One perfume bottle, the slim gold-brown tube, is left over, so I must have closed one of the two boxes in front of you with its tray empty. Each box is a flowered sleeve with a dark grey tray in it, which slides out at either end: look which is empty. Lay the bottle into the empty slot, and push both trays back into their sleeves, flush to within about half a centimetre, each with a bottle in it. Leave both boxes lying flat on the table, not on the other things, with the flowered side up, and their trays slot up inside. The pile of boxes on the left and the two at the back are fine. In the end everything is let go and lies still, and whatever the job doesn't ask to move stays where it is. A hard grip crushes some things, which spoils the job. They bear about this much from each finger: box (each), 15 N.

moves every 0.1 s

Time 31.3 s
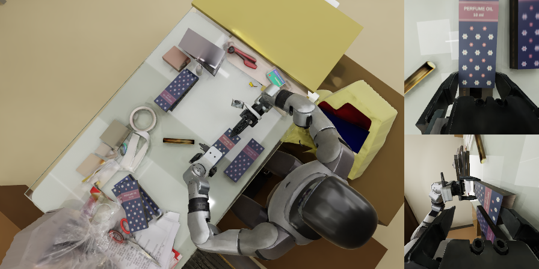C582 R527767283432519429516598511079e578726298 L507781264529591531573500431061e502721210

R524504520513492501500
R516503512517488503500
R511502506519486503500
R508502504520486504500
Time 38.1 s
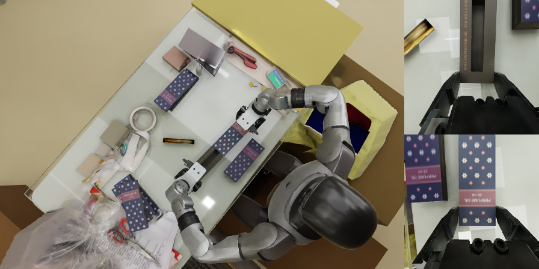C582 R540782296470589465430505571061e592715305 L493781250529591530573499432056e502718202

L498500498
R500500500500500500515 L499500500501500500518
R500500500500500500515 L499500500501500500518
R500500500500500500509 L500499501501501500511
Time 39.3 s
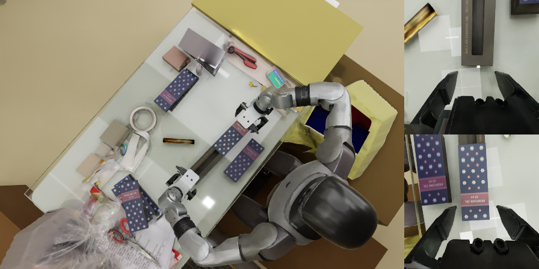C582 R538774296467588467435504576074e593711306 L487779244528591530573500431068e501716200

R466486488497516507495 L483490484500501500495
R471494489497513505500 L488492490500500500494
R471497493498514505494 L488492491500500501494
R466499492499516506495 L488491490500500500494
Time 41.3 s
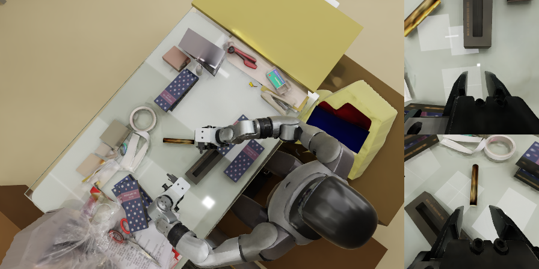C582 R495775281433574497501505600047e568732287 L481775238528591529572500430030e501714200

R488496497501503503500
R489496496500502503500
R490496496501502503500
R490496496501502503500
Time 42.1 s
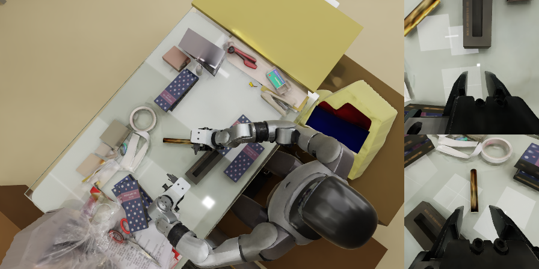C582 R491776281432573501508506600047e565732284 L481775238528591529572500430030e501714200

R495495497
R495495496
R495495496
R497496497
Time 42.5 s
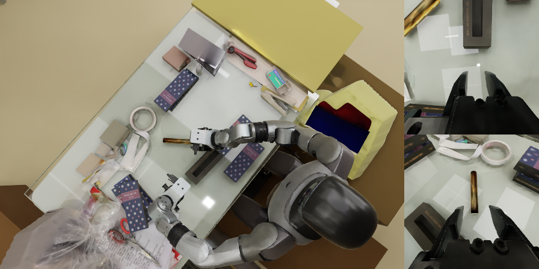C582 R490775281431572502508505600047e565732284 L481775238528591529572500430030e501714200

R498497497
R499498497
R499500499
hold
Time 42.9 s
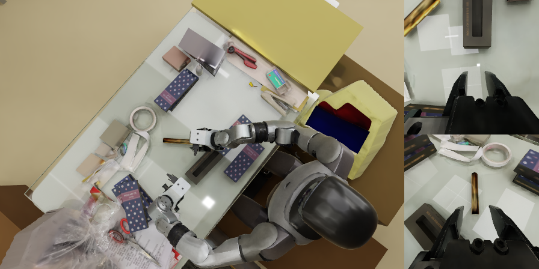C582 R490774280430572502507504600047e564732284 L481775238528591529572500430030e501714200

hold
hold
hold
R491512500500500500495
R482524500500501500495
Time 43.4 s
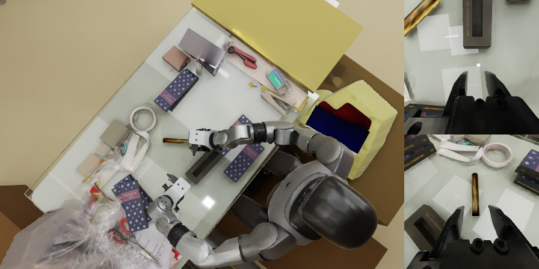C582 R488776280430572501507505600044e563731283 L481775238528591529572500430030e501714200

R484524501500501499493
R489523507501502499490
R489519505501501499490
R493513503501500499490
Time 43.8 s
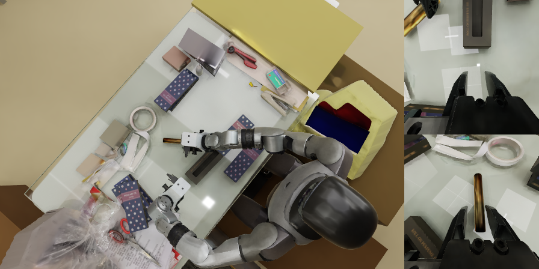C582 R482782279430572501507505600031e555728277 L481775238528591529572500430030e501714200

R500508504501500499490
R503504504500500500490
R502503502500500500490
R501502501500500500490
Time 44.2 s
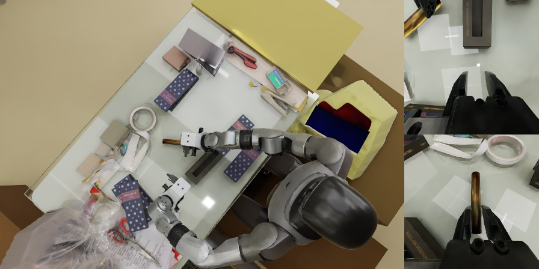C582 R482783280430572502508505600017e554727276 L481775238528591529572500430030e501714200

R502502502501500499491
R501501501500500499493
R501501500500500499495
R501501500500500499495
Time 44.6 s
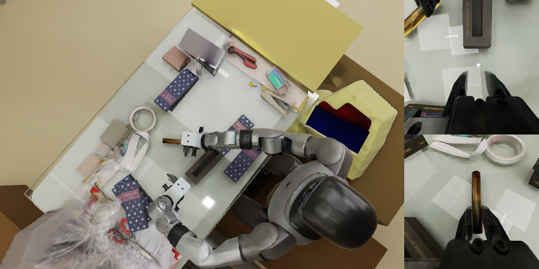C582 R482783280430572502508505600015e554727277 L481775238528591529572500430030e501714200

R503483498500497500505
R505465497500495500500
R510461485499487501500
R515470479498481501500
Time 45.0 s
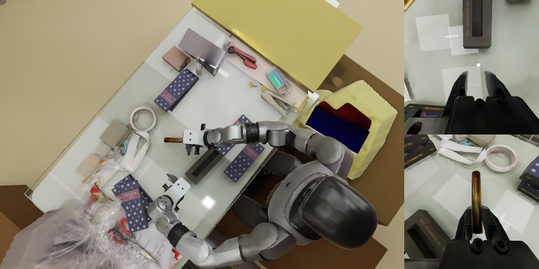C582 R485775280431573497499503600015e559728283 L481775238528591529572500430030e501714200

R521485478498477501500
R522493477498475501500
R521496477498475501500
R521497478498476501500
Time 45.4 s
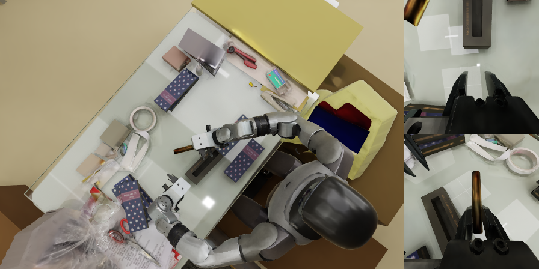C582 R494774274436573477471504596015e566728290 L481775238528591529572500430030e501714200

R521497480498476502500
R520497480498477502500
R512496486498484502500
R510496487498487502500
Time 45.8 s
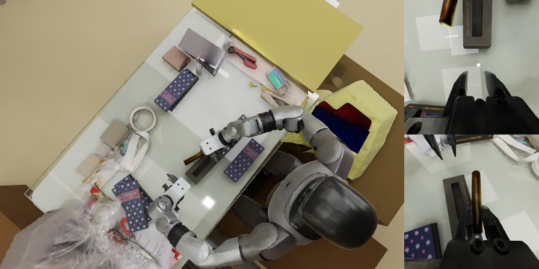C582 R502774268444573461449506586015e570726294 L481775238528591529572500430030e501714200

R509496490499488502500
R510496493499488503500
R506496494499490502500
R503497495499492503500
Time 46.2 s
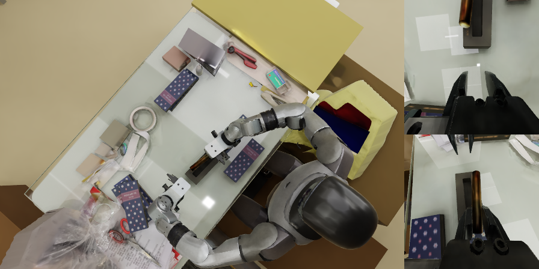C582 R506775265450573454437506577015e571726296 L481775238528591529572500430030e501714200

R502500497499494502500
R501501500499495502500
R501503500499495502500
R501503500500495502500
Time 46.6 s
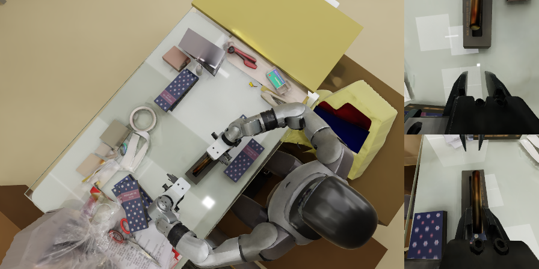C582 R508776264453573449431506572015e571726296 L481775238528591529572500430030e501714200

R500501500500497502500
hold
R497497501
R497497502
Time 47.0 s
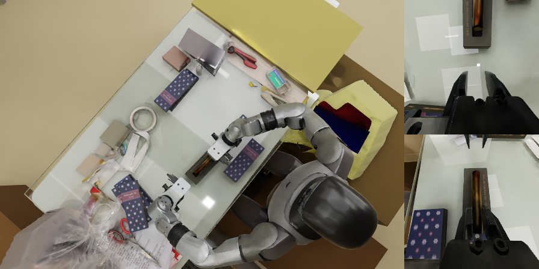C582 R508777264455573449429505570015e571726296 L481775238528591529572500430030e501714200

R497497502
R497496501
R497497502
R499498501
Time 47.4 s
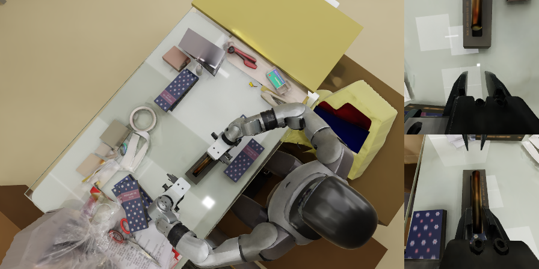C582 R508776264453572448429505571015e572726296 L481775238528591529572500430030e501714200

hold
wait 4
R500503499
R500505498
R500506496500499500500
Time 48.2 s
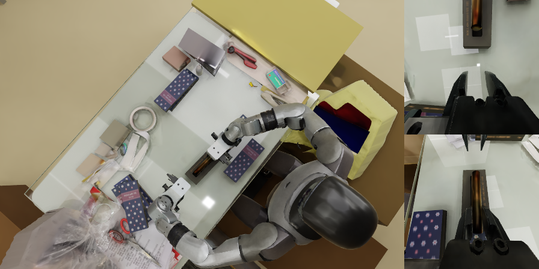C582 R508777264453571448429505571015e572726295 L481775238528591529572500430030e501714200

R500507496
R501505497
R501504498
R501502499500499500514
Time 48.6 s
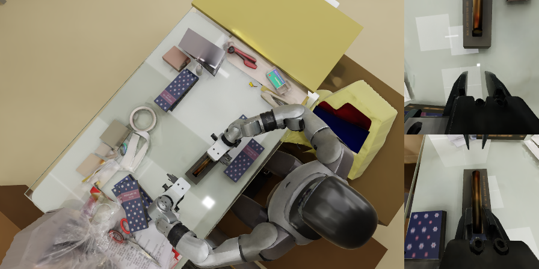C582 R508778263453571448429505570017e571727295 L481775238528591529572500430030e501714200

R501502499500499500514
R501502499500499499509
R501502499
R501502499
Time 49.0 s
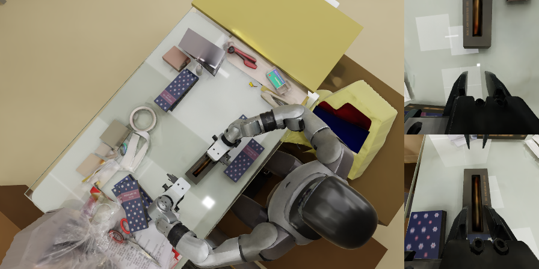C582 R508778263454571448429505570028e572726295 L481775238528591529572500430030e501714200

hold
R510495510502500499508
R520490520503500498508
R520488519502500498500
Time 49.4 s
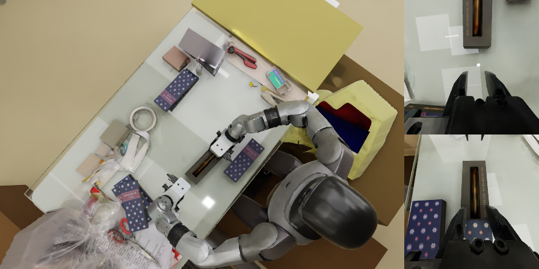C582 R512777269455575451429503570035e575724298 L481775238528591529572500430030e501714200

R521491518501500496511
R524495521502500495511
R525498524503501495506
R525498521503501496512 L505503505
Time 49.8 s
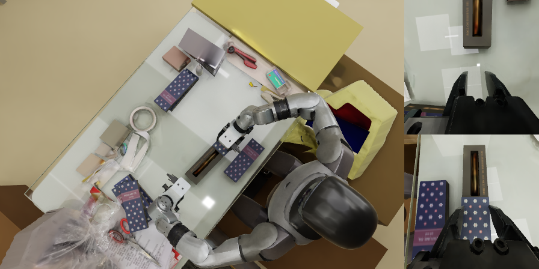C582 R521776277459579454429504570048e581720302 L481775238528591529572500431030e501714200

R526498524503501496511 L510507510
R525498524503501496506 L512509512
R524498524503500496512 L514511513
R523498524504500496511 L514511513
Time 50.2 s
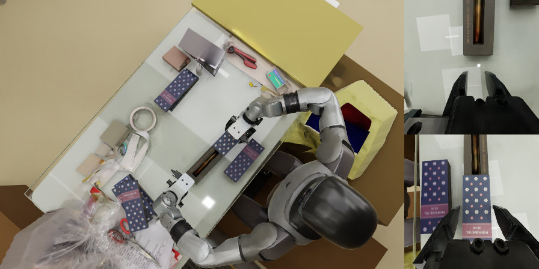C582 R530776286464583458430505571063e587716305 L484778242528591530572500431030e501715200

R523499525504500496506 L514510512
R516500516503500498500 L509507508
R513500513502500498512 L505504504
R513500513502501498512 L502502502
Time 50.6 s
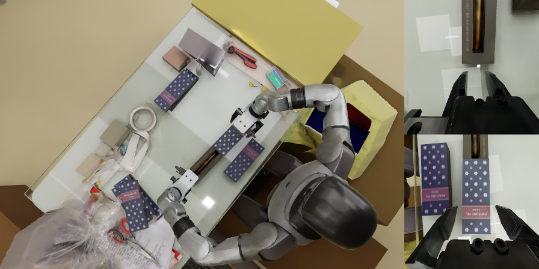C582 R535775291467586461430505571074e591713306 L487779244528591530572500431030e502717201

R513500514502501498506 L502501501
R512501512502501498500 L502501501
R509501510
R509501510502501498500
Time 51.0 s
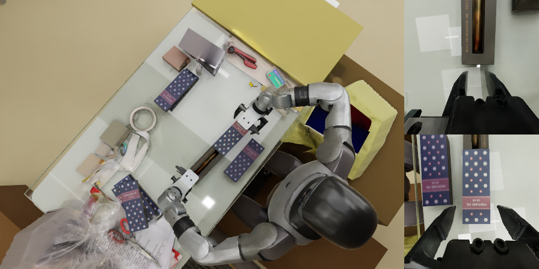C582 R539775295468587463430505571077e593712306 L487780245528591529572500431030e502717201

R508501509
R507501508e505502499
R506501507e505502498
R504499509502501499500
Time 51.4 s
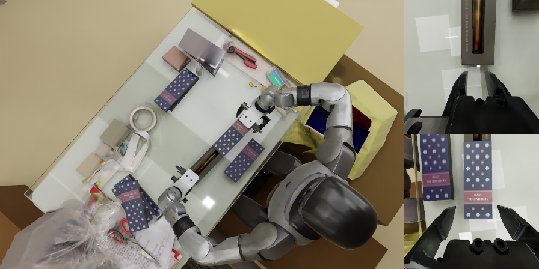C582 R541776296470588463430506571077e595712306 L487780245528591529572500431030e502717201

R503498509
R504499508
R503500506
R501499504
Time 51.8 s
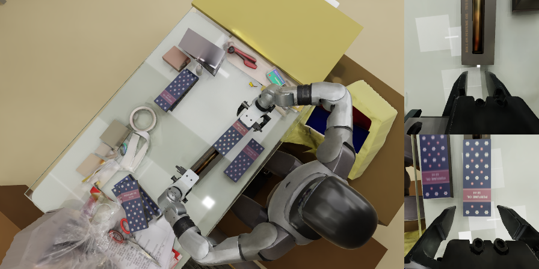C582 R541776297470588464430505571077e595712306 L487780245528591529572500431030e502717201

R501500504
R502500504
R502500504
R501500503
R500499502
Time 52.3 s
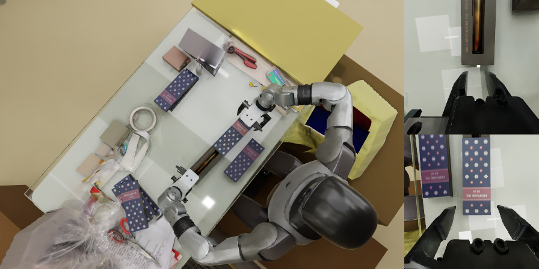C582 R542776298470589465430505571077e595711306 L487780245528591529572500431030e502717201

R500500502
hold
hold
hold
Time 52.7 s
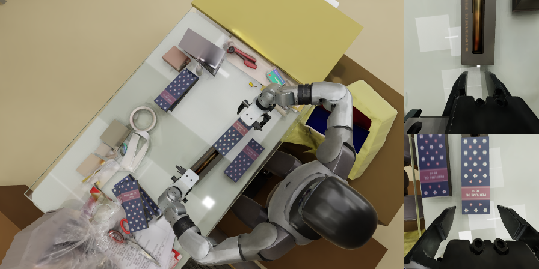C582 R542776298470589465430505572077e595712306 L487780245528591529572500431030e502717201

hold
R497510496
R493520492
R493522491500500500495
R495520494501500499495
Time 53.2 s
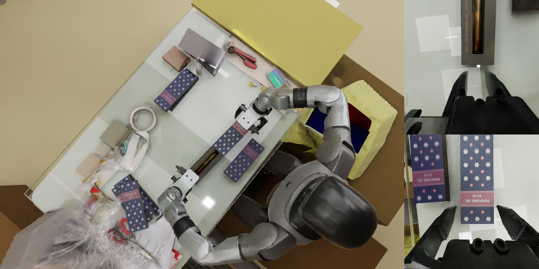C582 R540781296470588464430505572074e593715305 L487780245528591529572500431030e502717201

R498512498501500499494
R500506498500500500494
R501502500500500500494
R500501499500500500494
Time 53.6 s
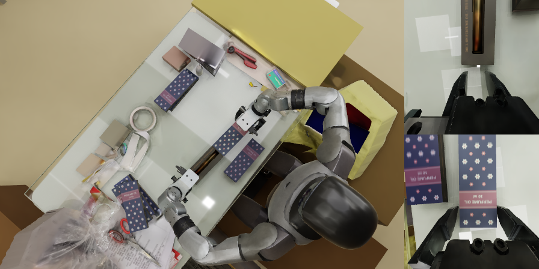C582 R540783295470589465431505572066e592717304 L487780245528591529572500431030e502717201

R500500499500500500494
R500500499500500500494
R499500498500500500494
R500500499500500500494
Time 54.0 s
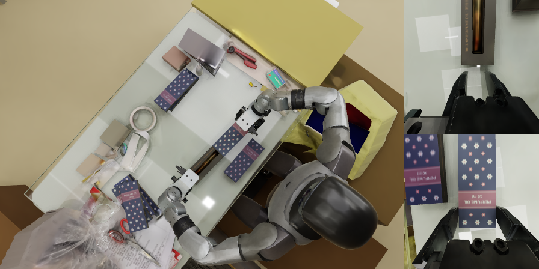C582 R539783295470589465431505572061e592717304 L487780245528591529572500431030e502717201

R500500499500500500495
R500500499500500500495
R500500500500500500507 L509503508
L518506516
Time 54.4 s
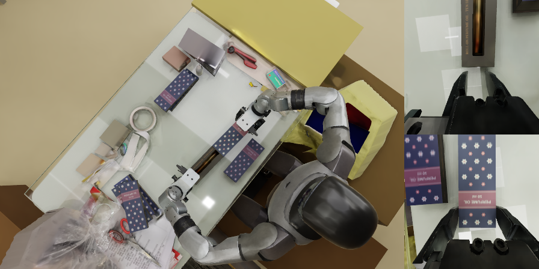C582 R539783295470589465431505572061e592717304 L489780246528591529572500431030e502717201

L526505524
L529503527
L520501519
L519499521
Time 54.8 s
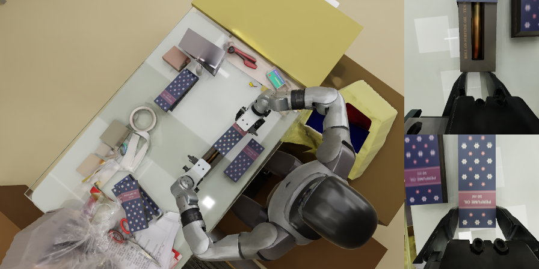C582 R539783295470589465431505572061e592717304 L497782254528592529572499431030e502719204

L522498525
L519497522
L521497523
L521497524
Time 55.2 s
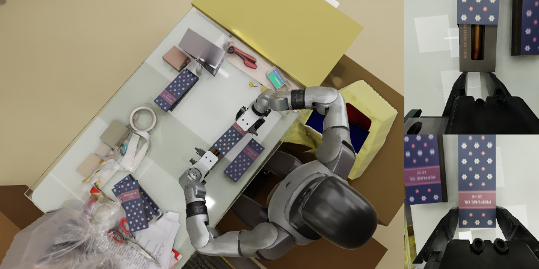C582 R540783296470589465431505572061e592717305 L504782261527592528572500431030e502721208

L520497523
L516497519
L516497517
L515497517e505508511
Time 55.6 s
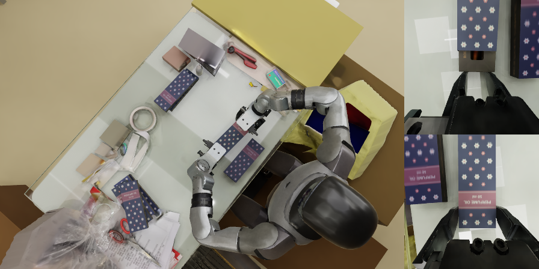C582 R540783296470589465431505572061e592717305 L510782267528592528572499431030e504723213

L513497514e505507510
L509497512
L505497508
L506497508
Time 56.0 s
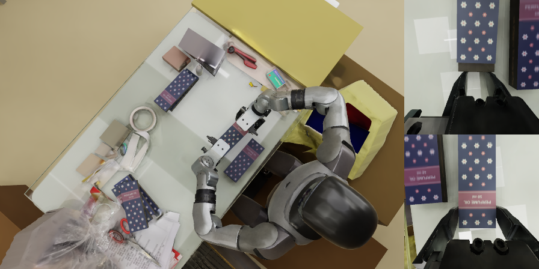C582 R539783296470589465431505572061e592717305 L513782270528592528573499431030e505724215

L506496508
L506496509
L506497509
L506497509
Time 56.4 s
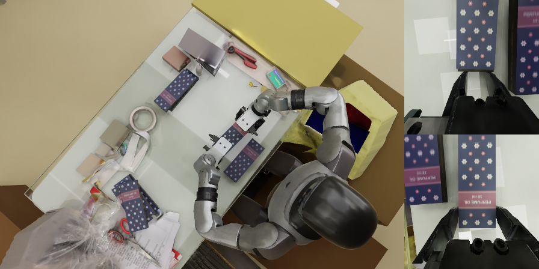C582 R539783295470589465431505572061e592717304 L515782271528592528573499431030e505725217

L505497508
L503497507
L502496506
L501497505
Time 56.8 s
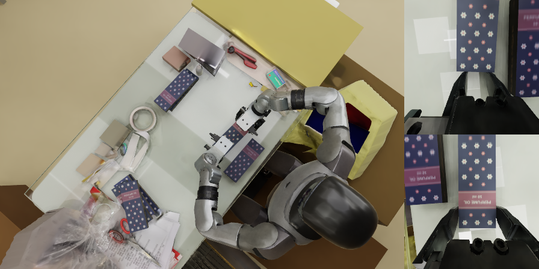C582 R539783295470589465431505572061e592717304 L515782272528592528573499432030e506725217

L501497505
L502496505
L502496506
L502497505
L501497504
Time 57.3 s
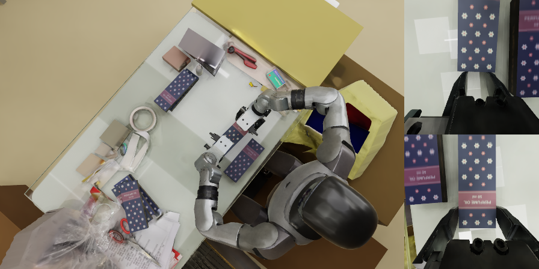C582 R540783296470589465431505572061e592717305 L515782272527592528573499431030e506725218

L501498503
L501498502
L501499502
L502499502
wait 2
L495494495
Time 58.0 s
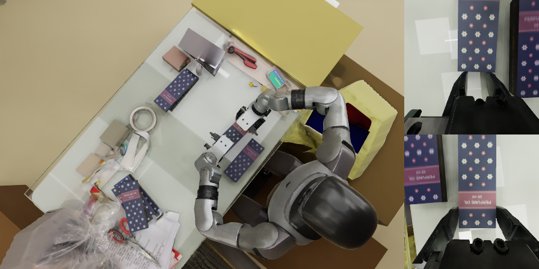C582 R540783296470589466431505572061e592717305 L515782273527592529572500431030e505724217

L489489489
L488476487500500499516
L487469484498499499516
R502501503 L491476487498498499509
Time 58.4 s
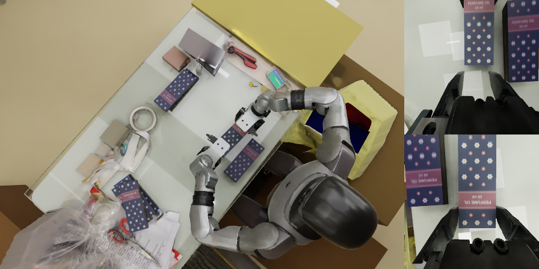C582 R539783295470588464430505571061e592717304 L511773270528591531571502429045e502720214

R502501503501501499518 L491476486497497499515
R502501503501500499518 L490471485497497499514
R501501502501500499511 L489476487497497500508
R501501502 L494490490497497499500
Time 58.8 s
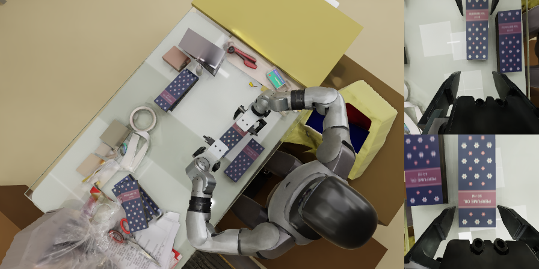C582 R539783295470589465430505572078e592717304 L510764268528591531570502429059e500715211

R501500502 L497500493498497499500
L495501493498497500500
L494502493497497500500
R502485502 L494503493497496499500
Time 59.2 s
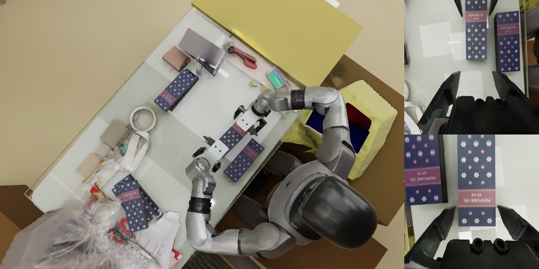C582 R540783296470589466430505572078e592716305 L509763267528591530571502429059e500715210

R504472504 L496503495497497499500
R504465503 L498502497
R501475499 L498501498
R504482502
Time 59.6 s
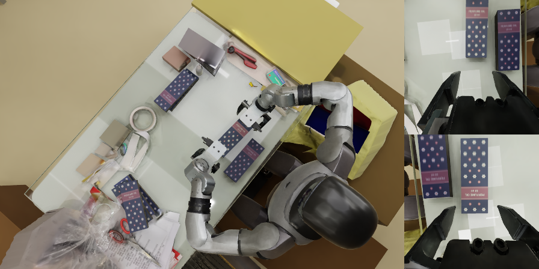C582 R542774298471590467430504572078e595710306 L509764267528591529572500431059e500715210

R506485505
R507485508
R505487505
R504489504
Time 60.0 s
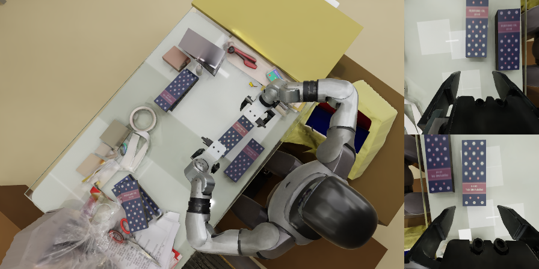C582 R544769301471590467430504572078e598707307 L509764266528591529572500431059e500715210

R504491503
R503493502
R502494501
R502495502
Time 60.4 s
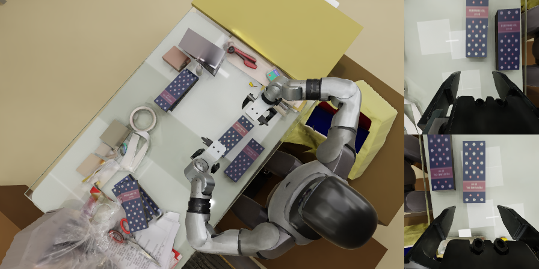C582 R545767302471589466430504572078e599705307 L508764266528591529572500431059e500715210

R503495502
R503495502
R502495502
R500497500
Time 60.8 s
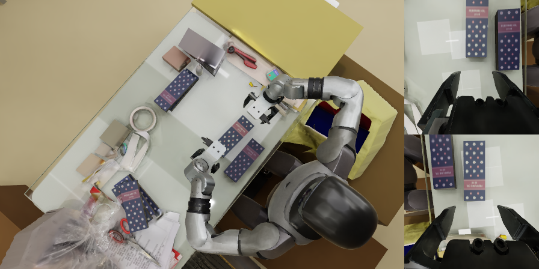C582 R546766303471589466430504571078e600704307 L509764266528591529572500431059e500715210

R500498500
hold
hold
hold
hold
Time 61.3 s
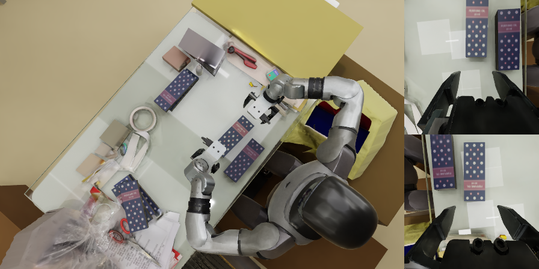C582 R546766303470589466430504571078e600704307 L509764266528591529572500431059e500715210

hold
hold
hold
hold
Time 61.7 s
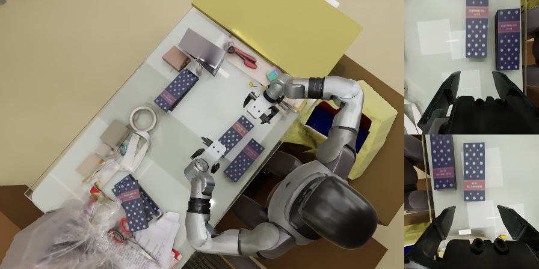C582 R546766303470589465430504572078e600704307 L509764266528591529572500431059e500715210

hold
hold
hold
hold
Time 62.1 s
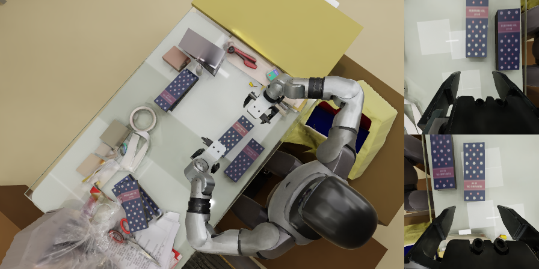C582 R546766303470589465430504572078e600704307 L509764266528591529572500431059e500715210

hold
hold
hold
hold
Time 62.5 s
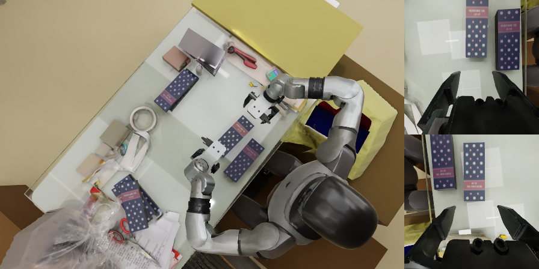C582 R546766303470589465430504572078e600704307 L509764266528591529572500431059e500715210

done
